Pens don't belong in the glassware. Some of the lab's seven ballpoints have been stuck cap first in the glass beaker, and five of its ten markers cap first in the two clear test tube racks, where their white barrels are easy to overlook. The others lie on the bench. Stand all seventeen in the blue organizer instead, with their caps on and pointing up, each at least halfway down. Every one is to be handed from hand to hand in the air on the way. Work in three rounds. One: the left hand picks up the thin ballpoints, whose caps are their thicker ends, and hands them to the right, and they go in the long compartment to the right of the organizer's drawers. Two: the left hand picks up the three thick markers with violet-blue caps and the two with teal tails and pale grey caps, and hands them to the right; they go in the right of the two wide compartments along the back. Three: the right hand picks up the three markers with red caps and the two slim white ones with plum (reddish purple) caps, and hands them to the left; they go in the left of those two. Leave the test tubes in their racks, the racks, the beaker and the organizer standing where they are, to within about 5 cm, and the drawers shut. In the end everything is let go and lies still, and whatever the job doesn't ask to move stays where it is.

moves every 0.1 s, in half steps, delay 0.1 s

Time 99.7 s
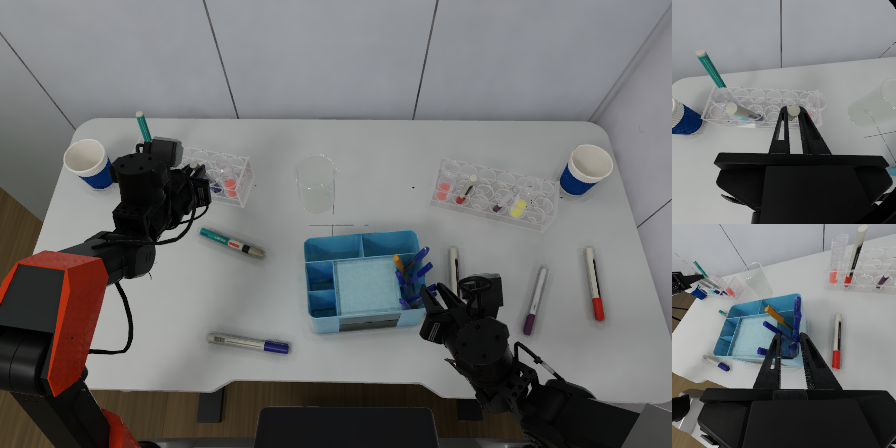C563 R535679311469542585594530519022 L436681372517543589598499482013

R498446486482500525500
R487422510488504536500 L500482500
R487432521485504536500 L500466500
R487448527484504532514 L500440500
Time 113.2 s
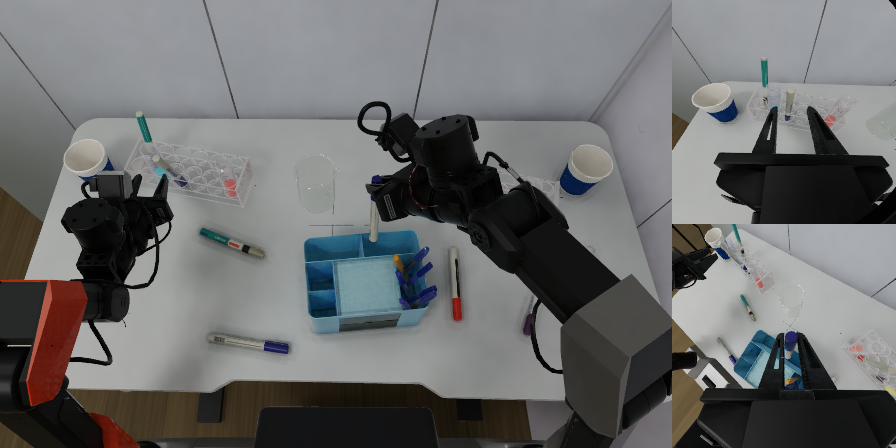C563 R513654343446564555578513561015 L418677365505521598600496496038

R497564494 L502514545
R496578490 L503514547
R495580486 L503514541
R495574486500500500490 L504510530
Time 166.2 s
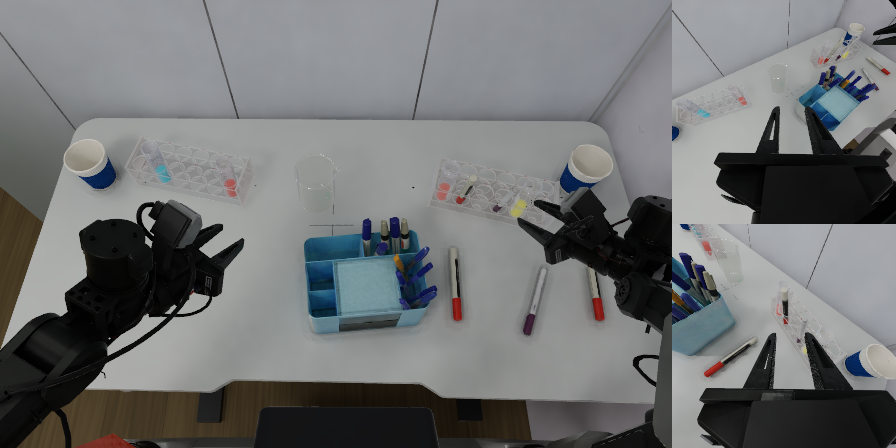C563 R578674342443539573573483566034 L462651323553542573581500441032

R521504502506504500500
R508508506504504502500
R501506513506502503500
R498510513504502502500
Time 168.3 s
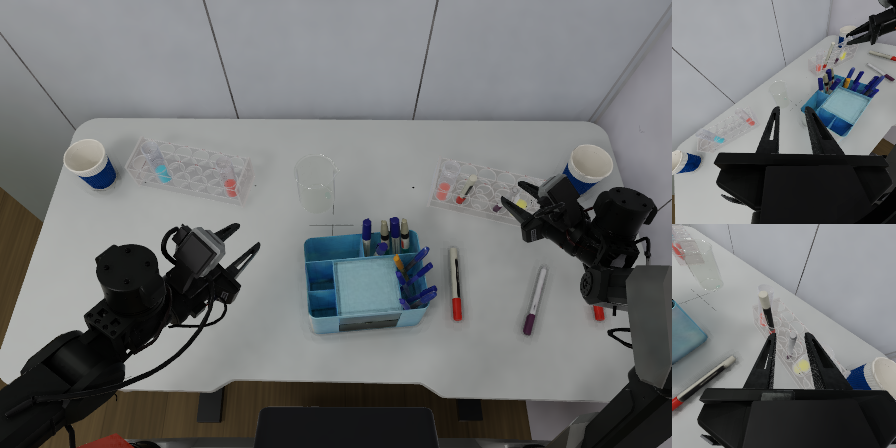C563 R574681356447531579577479560034 L469650323559526576572525435032

R498498504500500500465 L530516494529516513500
R501498501500500500479 L531518495529516513500
R501498501500500500492 L533516494529516513500
R500498500500500500492 L533516494529516513500
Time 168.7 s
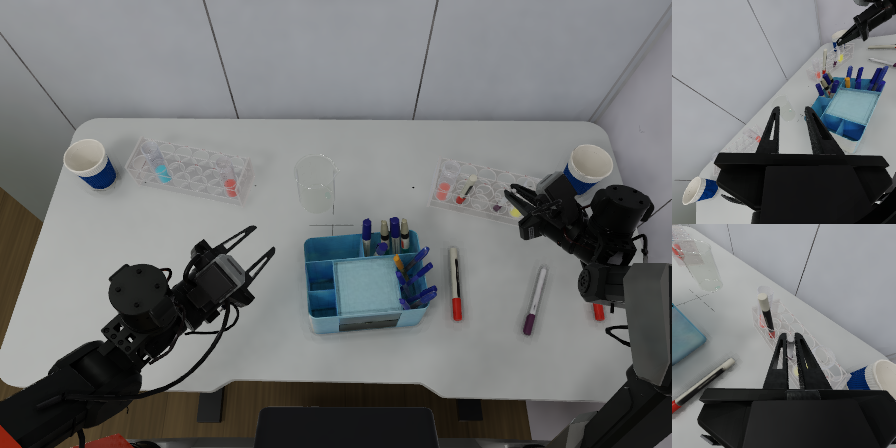C563 R574681357447532579577480560009 L474651322566513574562546437032

R500498500503500500492 L531516492528518512500
R500480500 L531518492528518512500
R501464499 L531516495529516513500
R500436500 L530516494527514513500
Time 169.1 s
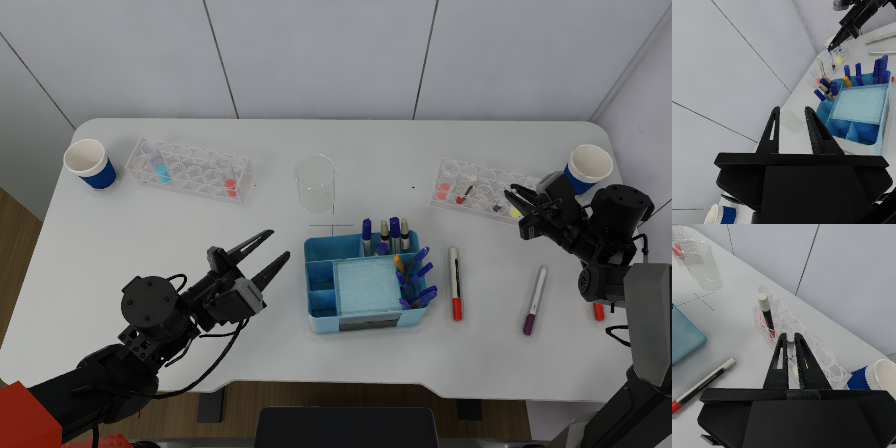C563 R574680357447532578577480560009 L480652321573503569551565444032

R500418500 L527516494522514512500
R500424500 L523514495517512509500
R499424499503500500492 L520512498515510507500
R499424499499500501492 L521510496518510508500
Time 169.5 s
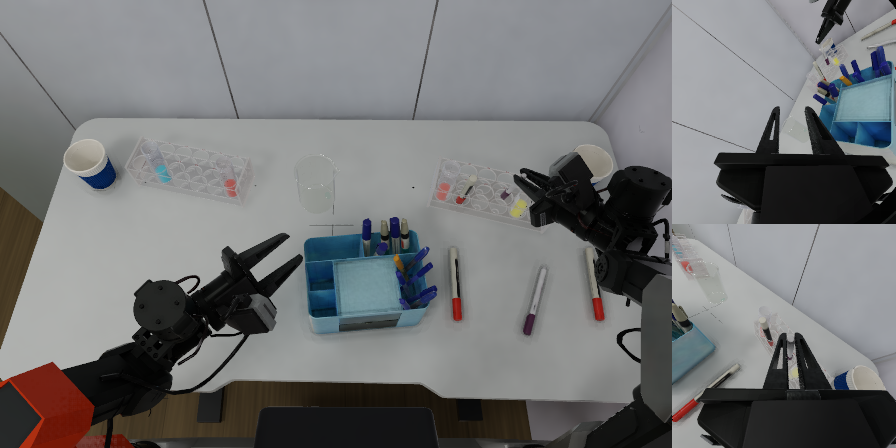C563 R574668357447532579577480560009 L484653321578497562541577452032

R497414500499500501492 L523512495520510509500
R497438500 L516512496511508506500
R486450494488500508492 L520512495515510507500
R478458488471500516492 L524510494527514511500
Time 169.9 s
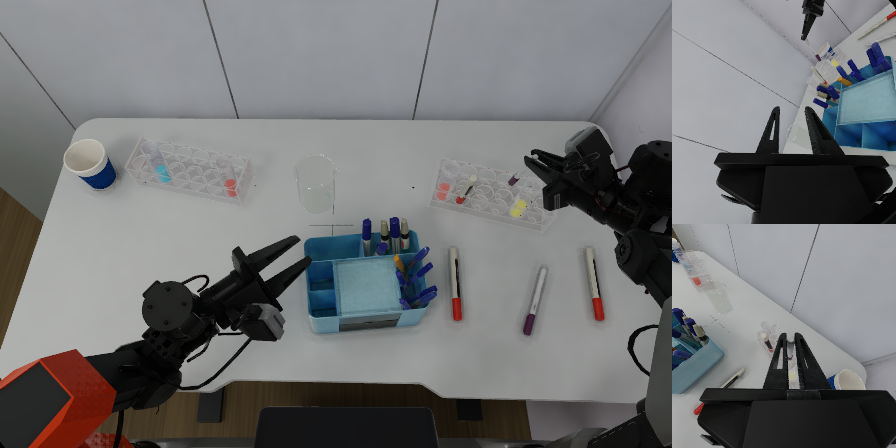C563 R573655356446534577578484561009 L488653320582493557535585460032

R469450488470500518492 L531516495529516513500
R465450486470502518492 L530516496529516513500
R461462482470502518492 L530514496528516512500
R459466483470500518492 L530512496529516513500
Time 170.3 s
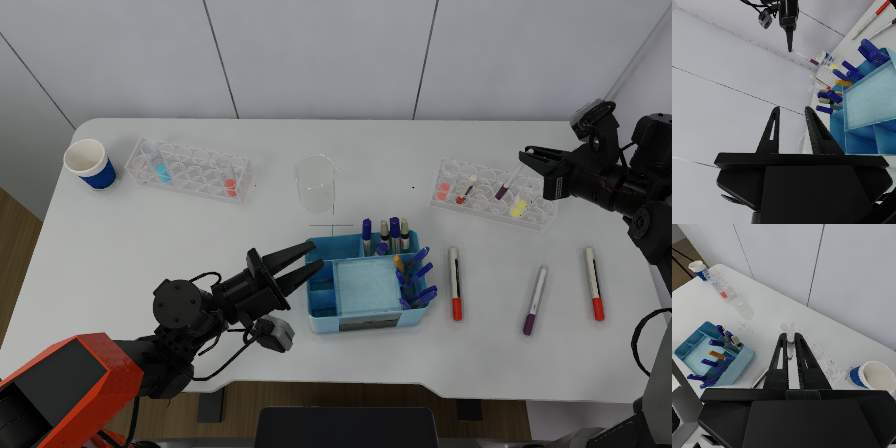C563 R568648353442544569579510560009 L493655318588489545524594477032

R458472482467500518492 L531510498531516512500
R455476482467500518492 L531508498531516509500
R451484480470500518492 L530510499529514511500
R450490479468500519492 L530510499531514512500
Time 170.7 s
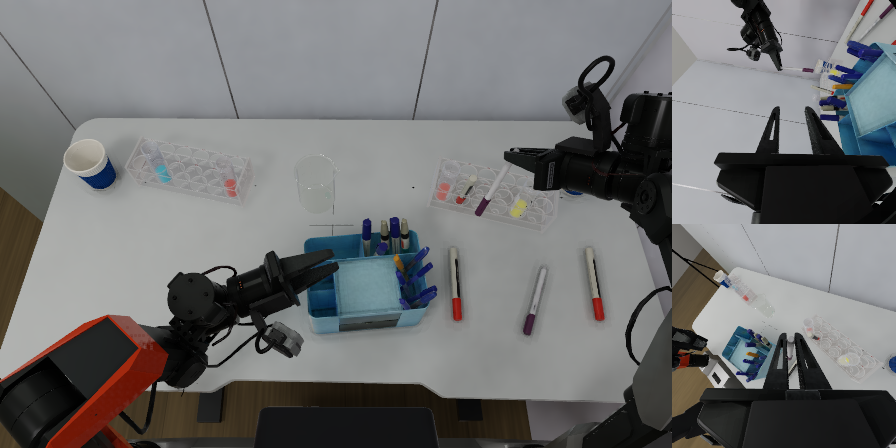C563 R560643349437551559578534553009 L499656317594488532514599496032

R451498478468500519492 L528508498531516512500
R452504479468500519492 L530508499531516512500
R451510478467500518492 L528508501531514512500
R451514478467500518492 L528508501529514511500
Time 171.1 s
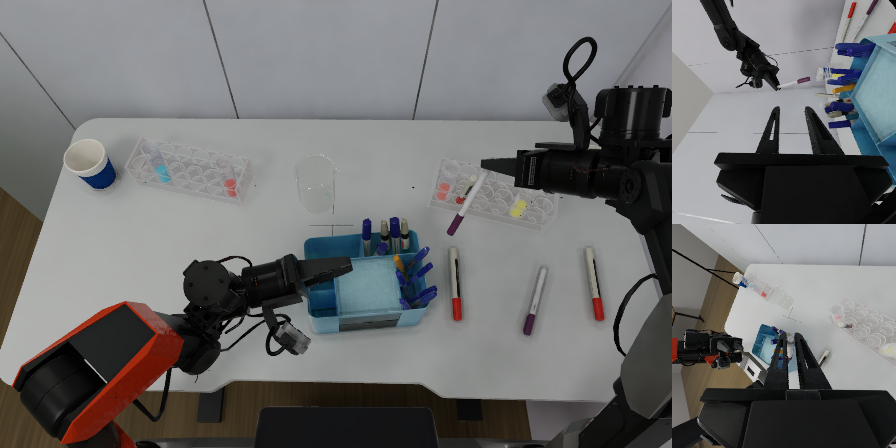C563 R550643344431555547572556541009 L505658316598490518506598519032

R451516478466500519492 L530508499529514511500
R457518478470498518492 L527508499528514509500
R471514487480498511492 L518506499517510506500
R479514490483500508492 L514504500513506505500
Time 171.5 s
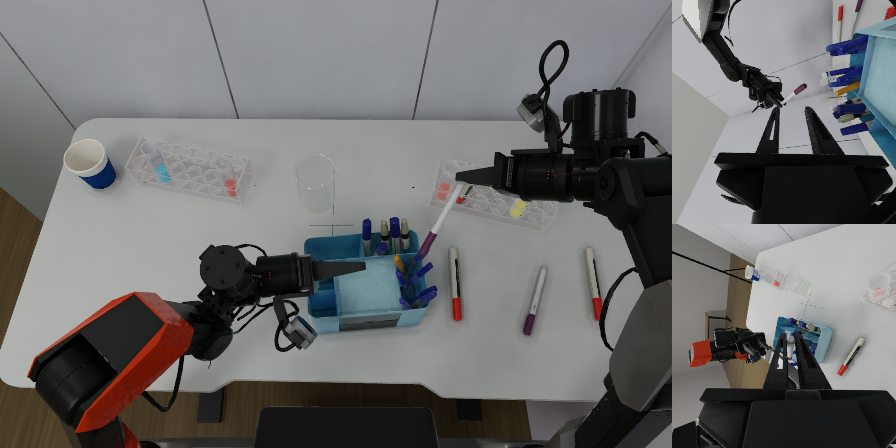C563 R542646340424555535564572527009 L509659315600494508502593538032

R479512490484500510492 L514504498514506506500
R478512488484500510492 L514504498511506506500
R480510491487500507492 L513502499508506503500
R485508493491498505492 L511502497507506502500
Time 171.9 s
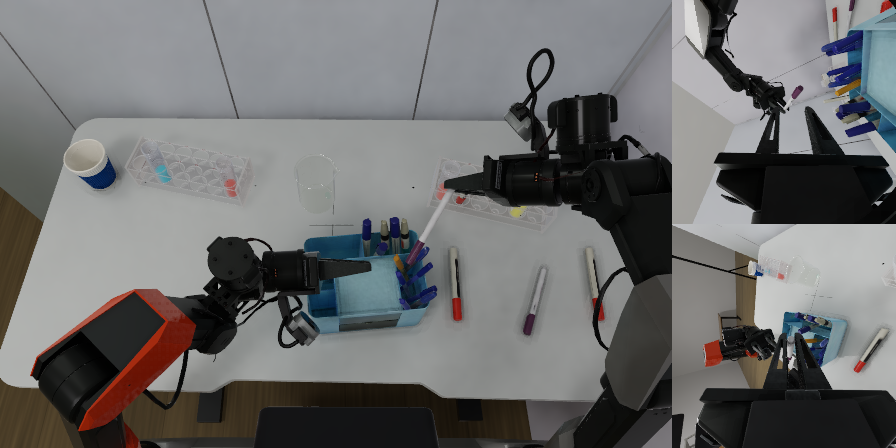C563 R538648338421554530560578517009 L511660315600497504500589546032

R486508494491498505492 L509504497506504503500
R487510495489500505492 L509504497506504503500
R486510494490500507492 L509502497506504503500
R489508494491500505492 L509502497
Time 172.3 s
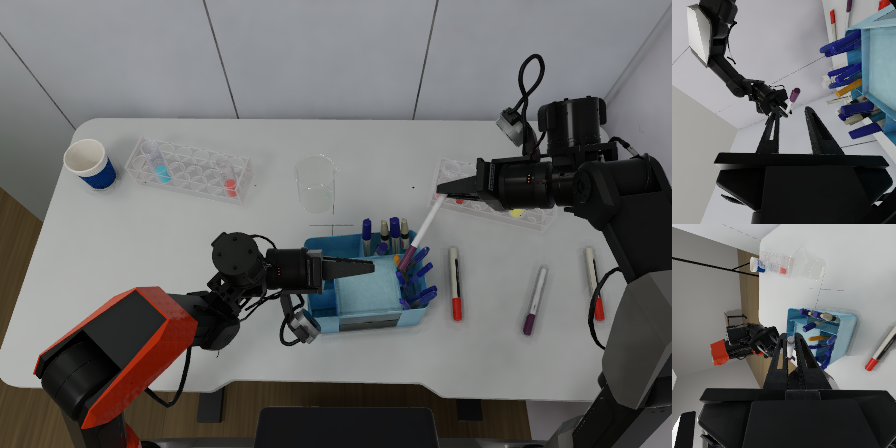C563 R536649337419553526557581512009 L512660315600499501500587549032

R494504494 L506502497
L504502496
L504502496
L504502496
L503502497
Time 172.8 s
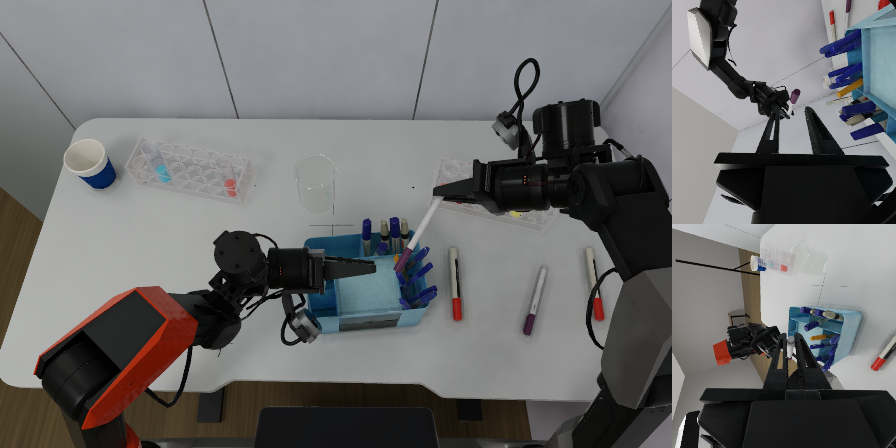C563 R535650337418552525556583510009 L513660315600500501500587550032

hold
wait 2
L508502503503500500500
L517502506
L534504506501502499500
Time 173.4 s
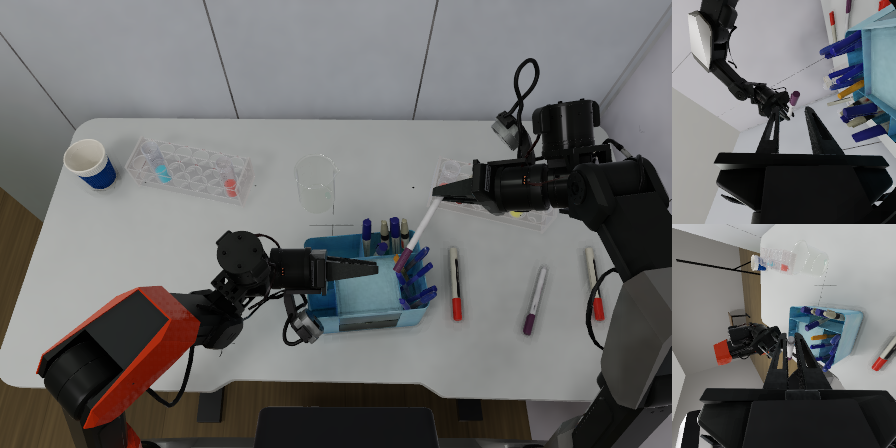C563 R535650337418552525555583510009 L514660315600500500500586551032

L546504508503504500500
L547506505
L541502502501502499500
L528500501
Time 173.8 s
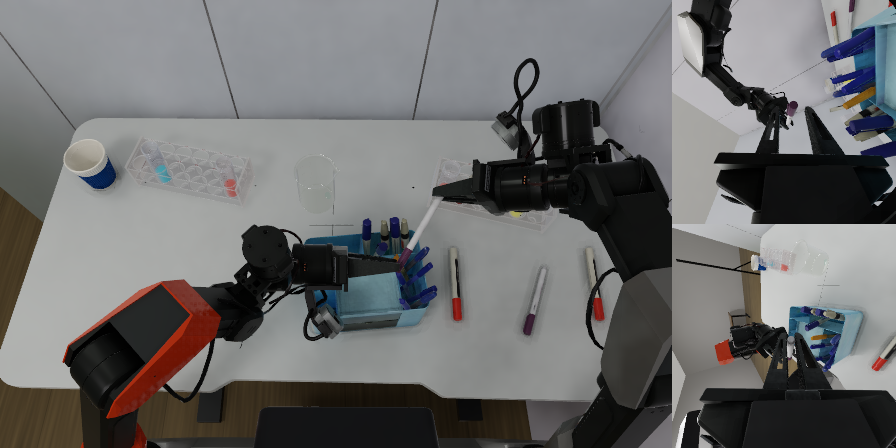C563 R535650337418552525555583510009 L522661316600500498501585552032

L520500500
L510500502500498500468
L503498500500500500468
L500500500500500500482
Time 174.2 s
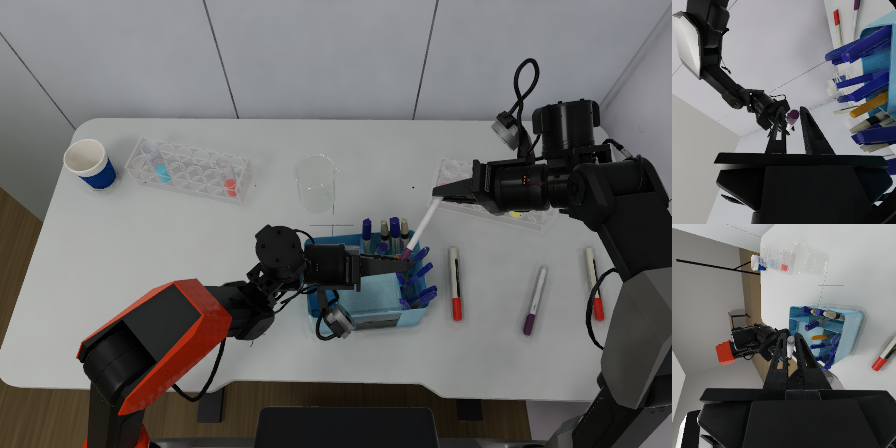C563 R535650337418552525555583510009 L525661316600499498502585553015

L499500501500500500489
L499500501500500500489
L499500501500500500489
R500500500500500500521
R500500500500500500521
R501500501500500500516
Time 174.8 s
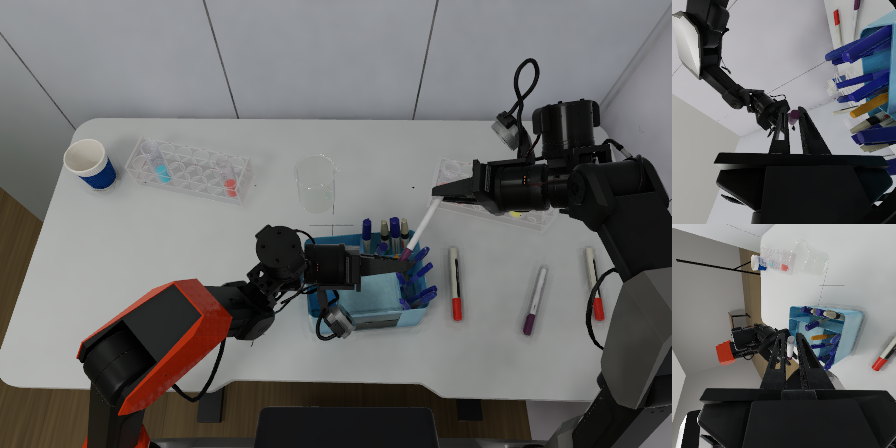C563 R534650337418552525555583510019 L525661316600499498502585553013

hold
hold
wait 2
R514490498
R528482492
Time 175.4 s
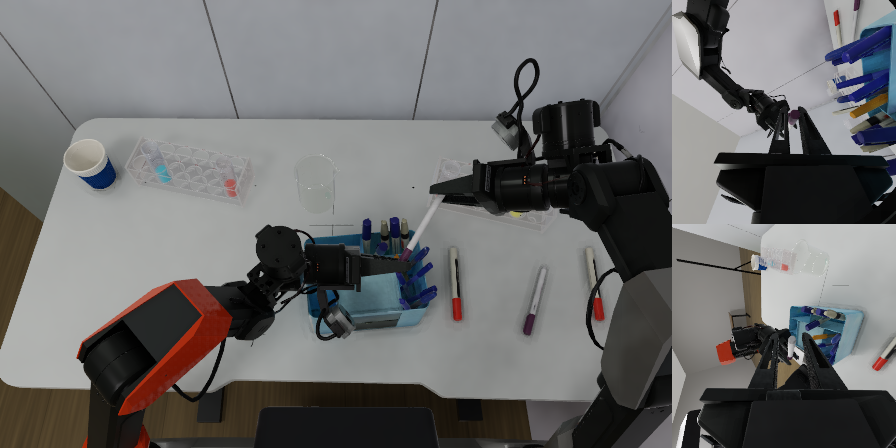C563 R535650336418552524555583509028 L525661316600499498502585553013

R545492501513504490500 L499498499496496498490
R554506510523508481500 L497496497489494497490
R542520512525508477500 L494492494478490494490
R531526515526508475500 L493488487469486491490
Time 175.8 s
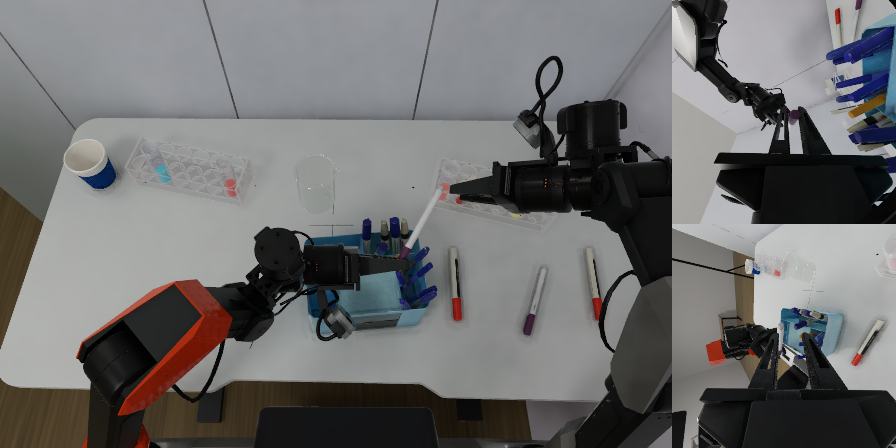C563 R543650337423556532563576516028 L525661317600498501502588547013

R521532516526508475510 L490484484468484489490
R518534513525506477510 L490484484469486491490
R517534512525506477506 L490484487469486491490
R518536513526506475500 L490482490468484489490
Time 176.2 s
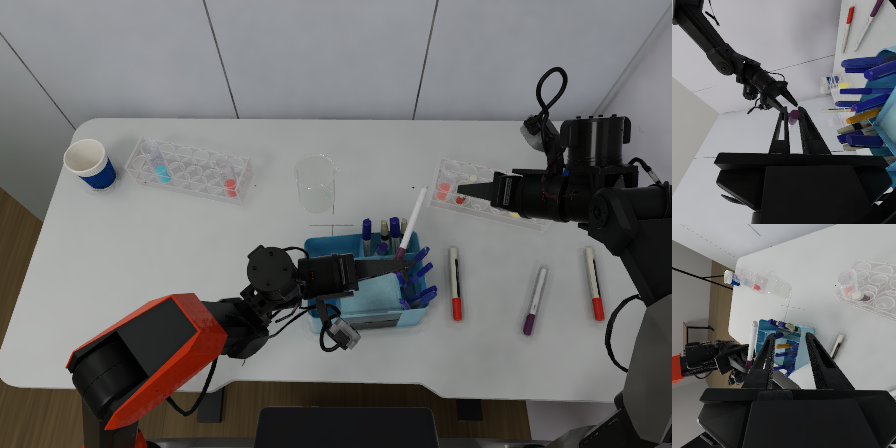C563 R548655341436561547576560525037 L523658316599493514504597526013

R515536513526506475500 L490482490468484489490
R515536513525506477500 L492480491468486489490
R515536513526506475500 L490480493468486489490
R518536513525506474500 L489482494466484491490
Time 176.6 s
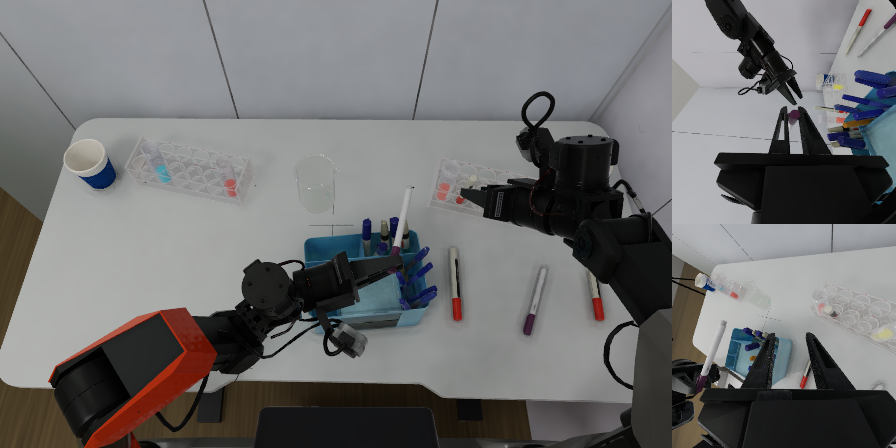C563 R552662345450561562587540530038 L521655315596490527510600502013

R517536512523506475500 L490482496466484491490
R515536513525506477500 L490478496468486489490
R515538513525506477500 L490478498468486489490
R517538512523506475500 L490474501468484489490
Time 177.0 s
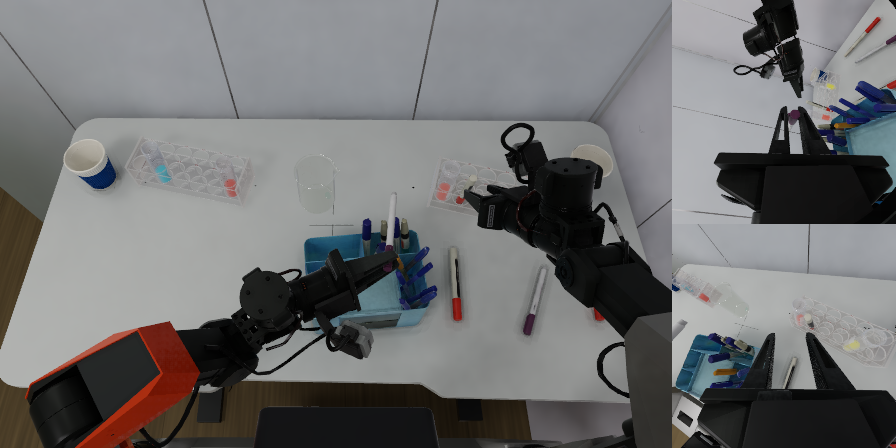C563 R556668349465555575593518531038 L519653316591493540517596479013

R518538513523508475500 L489474503469484488490
R517540515525508477500 L489472503469486488490
R511538509517504481500 L487476504468484489490
R508534503510502485500 L487476507469484488490
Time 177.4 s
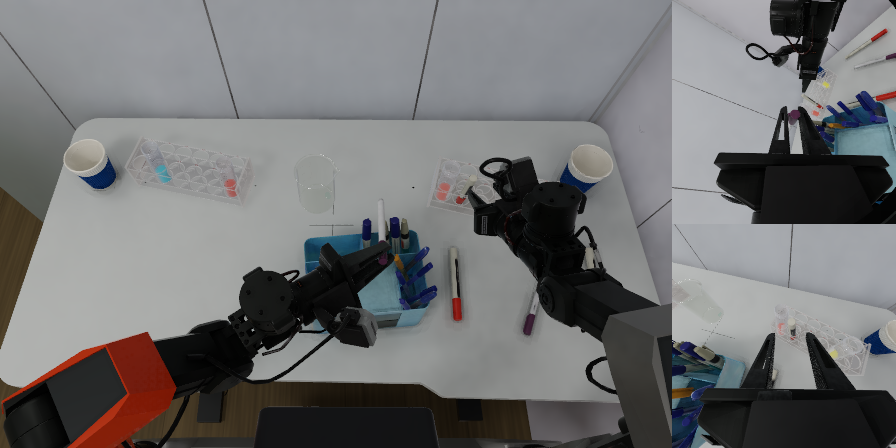C563 R559673352478545587596496527038 L517650317585498552527587458013

R504518502506502492500 L487476507469486488490
R500510500 L486480511468484489490
R500504500 L484480512468484489490
L484480512471484489490
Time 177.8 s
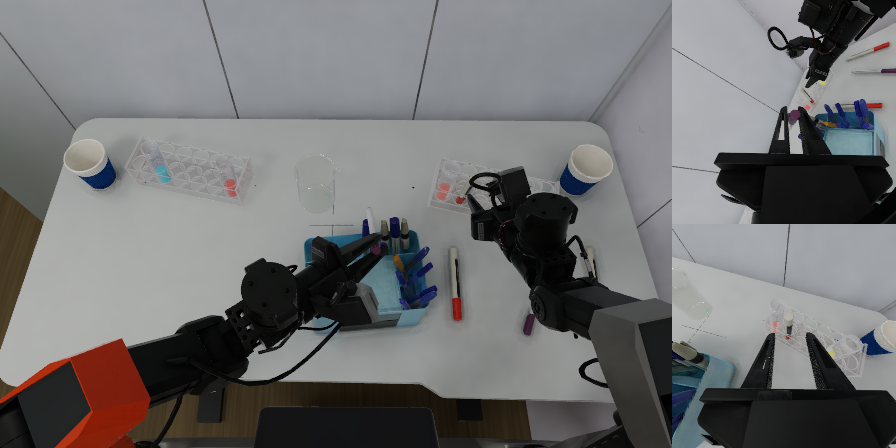C563 R560676352481543588596490526038 L514647320579506561538572442013

L484486515468482489490
L485490517468482489490
L485492519469482491490
L484494521468482489490
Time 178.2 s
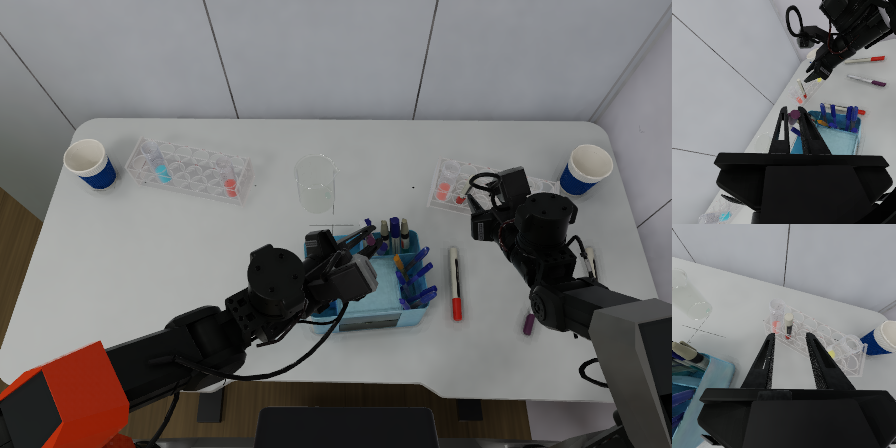C563 R560676352481543588596490526038 L512646322573517566550554432013

L485496522468482489490
L485502525469482491490
L485510525469482491490
L487516524469484491490
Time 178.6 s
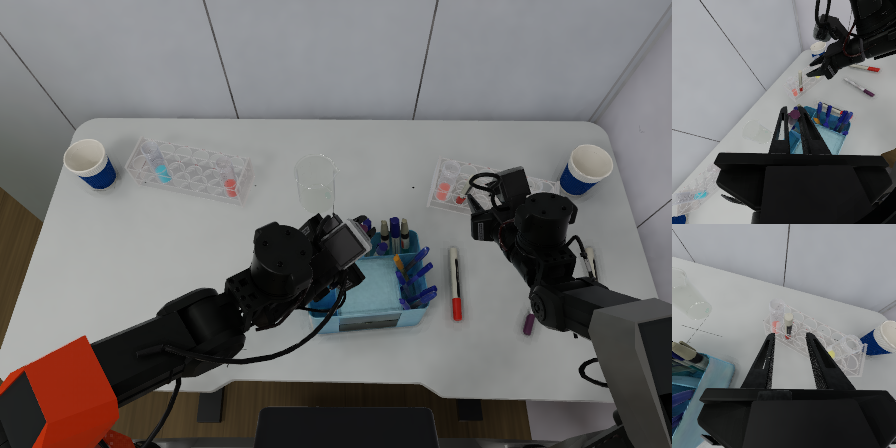C563 R560676352481543588596490526038 L509647325567528569561533428013

L491512517480488494490
L494512511493494498490
L496512504497498500490
L496516504496498498490
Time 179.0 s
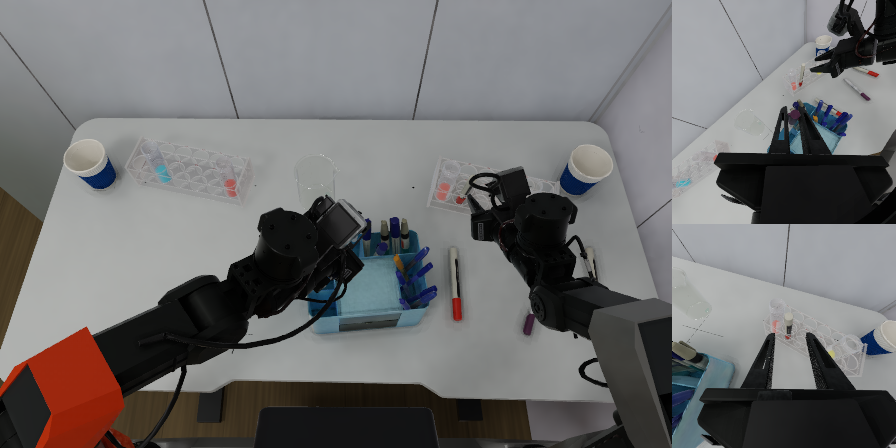C563 R560676352481543588596490526038 L508649328564534569566522428013

L496518504
L496520504496496498490
L496520504494496500490
L497514503
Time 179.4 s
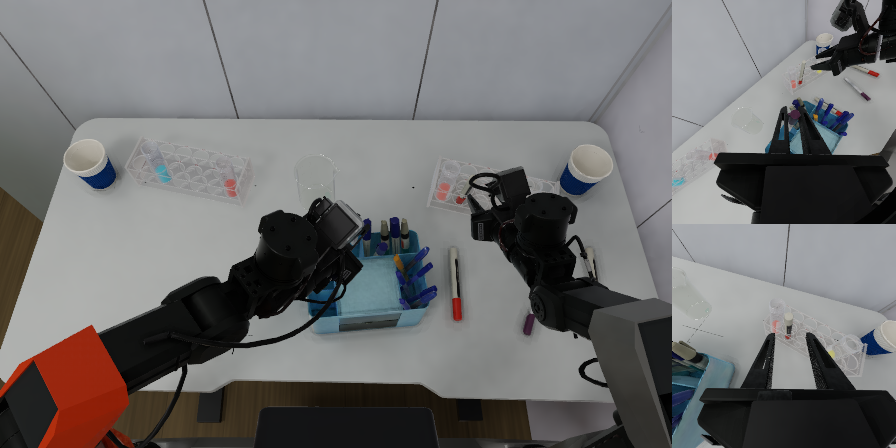C563 R560676352481543588596490526038 L508652328563534569567520429013

L497506503
L494504503
L494504503
L496502501
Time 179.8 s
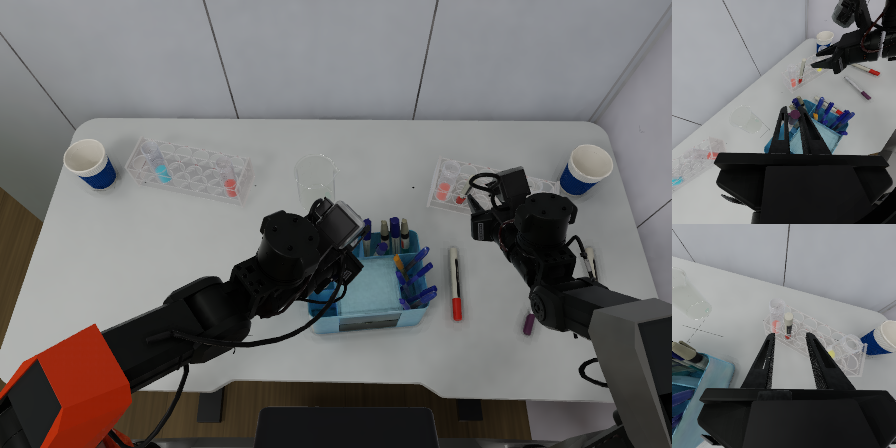C563 R560676352481543588596490526038 L508653328563535569567519429013

L497502503
hold
R497504508 L496510504
R495508515 L493518507
R491516531 L493542510
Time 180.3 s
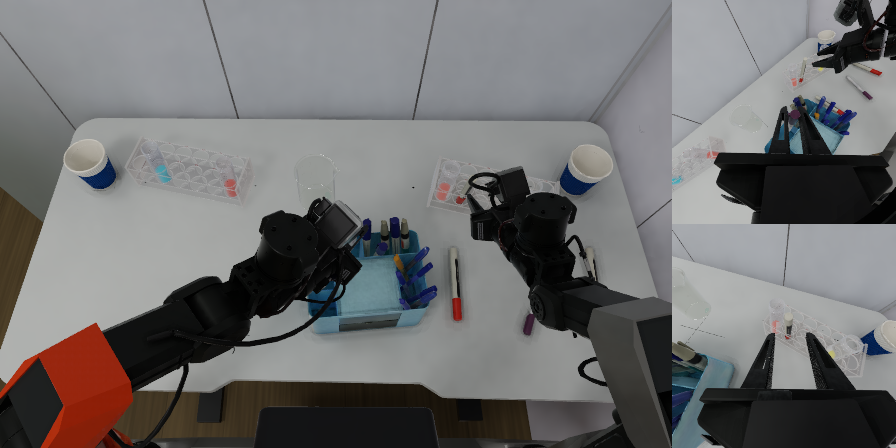C563 R560677353481543588596490526038 L507654329563536569568519429013

R488520542501498499500 L495562513501498501490
R489520544 L500580511
R491518537 L505586509
R492508527 L505578509
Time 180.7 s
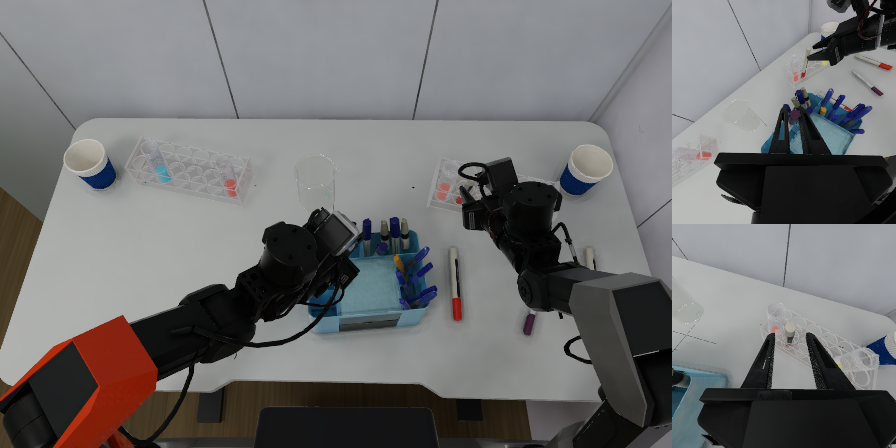C563 R559681359481543588596489526038 L507663331562534570569519430013

R494504520 L504574507
R494500511501500499462 L503562506
R497498506501500499462 L501554504
R497496503501498501477 L501538504
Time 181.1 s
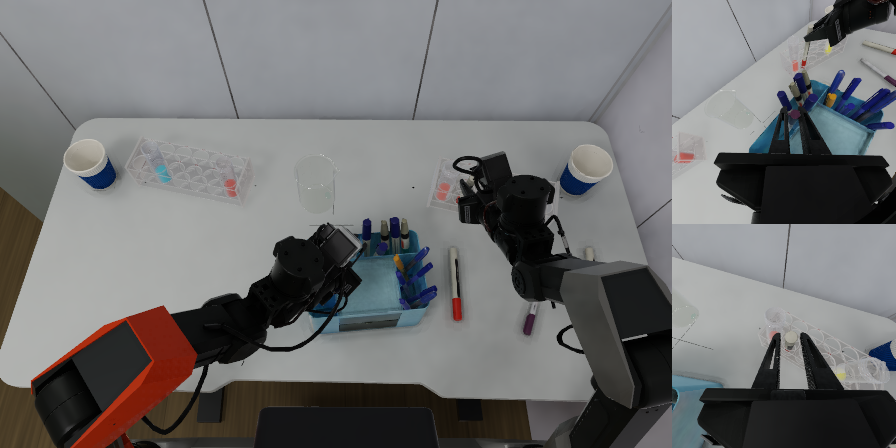C563 R558683363481543588596488526018 L508677333562535570569519430013

R499496501501498501488 L500528503
R499496501500500500488 L500512503
R499496501500500500488 L501504501
R499478501 L501500501501498501514
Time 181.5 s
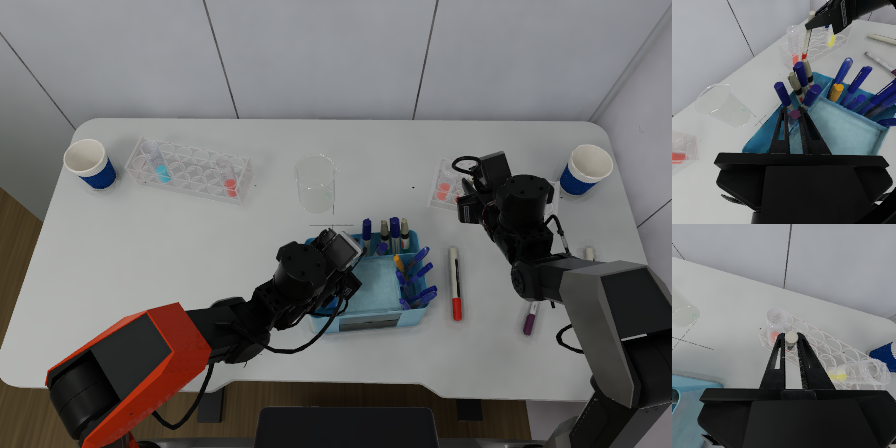C563 R558682363481543588596489526013 L508682333562536570569519430013

R500460500 L500500500501498501512
R500434500 L501500499500500500508
R500416500
R500422500
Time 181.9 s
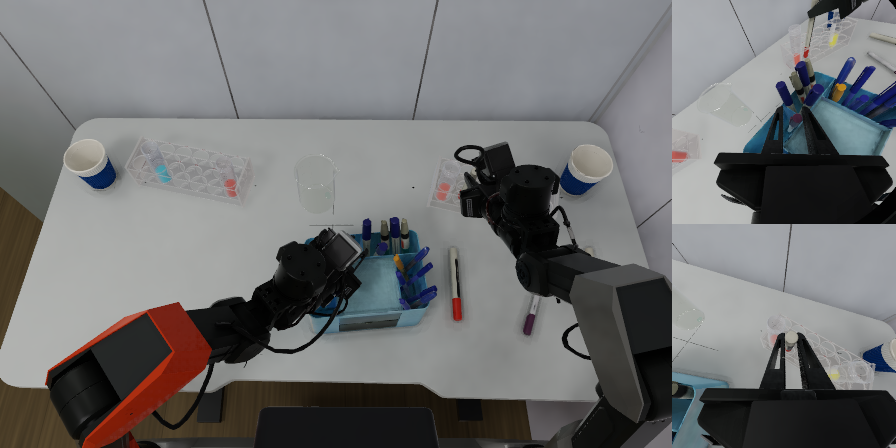C563 R558678363481545588596489526013 L508682333561536571569519431024

R497420500506498500490
R497422497506496500490
R497414497506496500490
R500436497
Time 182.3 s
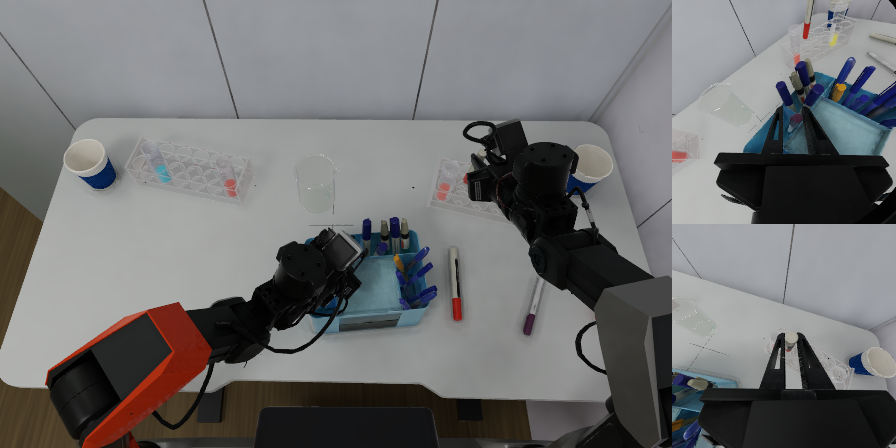C563 R557662363480543588595488528013 L508682333561536571569519431024

R490440490516488499490 L495488491
R481440477521476496490 L488474484
R488454478516484496490 L489472486
R488450476517484498490 L490468487488502490500
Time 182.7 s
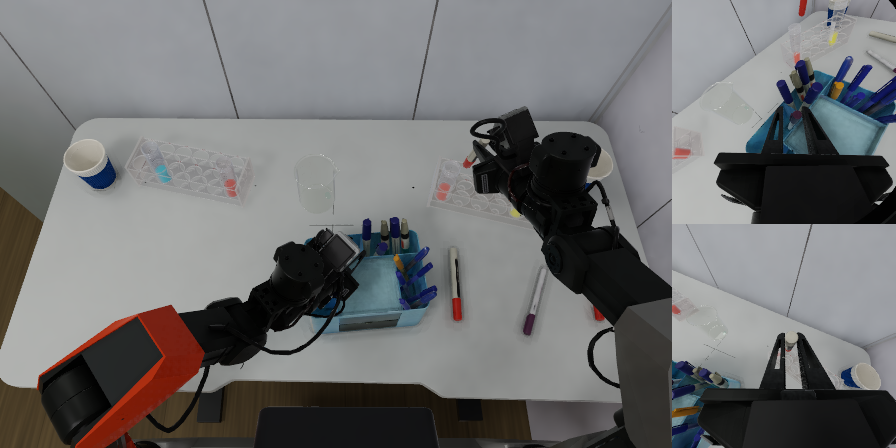C563 R555650360471535589592483536013 L506680332561536571569519430024

R475446468521476496490 L489472488474502484500
R484462477517482498490 L489472497482498487500
R482456473517482498490 L490470504482498487500
R474452467521476496490 L494480500472500482500
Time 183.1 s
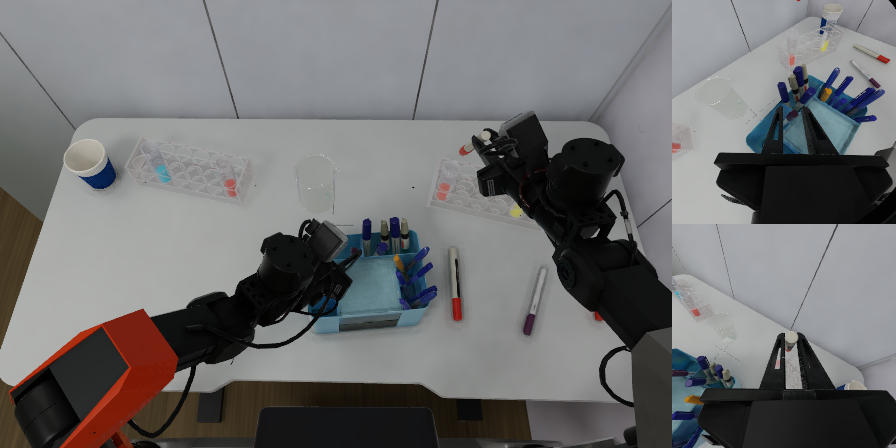C563 R551641356459525588586476546013 L505676329565541564569504428024

R482462473517484498490 L493484507482498487500
R479462470517484498490 L493480507482500487514
R468458461520476495490 L494482503471500484514
R477470470514482498490 L491482508482498490507
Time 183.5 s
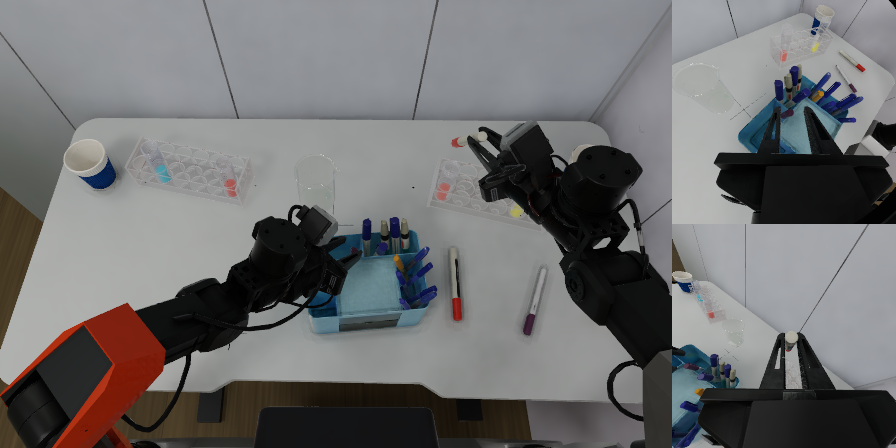C563 R546634350448515584578467554013 L504674329569546556568484429033

R473470463517482498490 L493480507483498488500
R460474452521474496490 L496482501472500482500
R470484463516480496490 L493484507482500487500
R470492460517482498490 L493484510482498487500
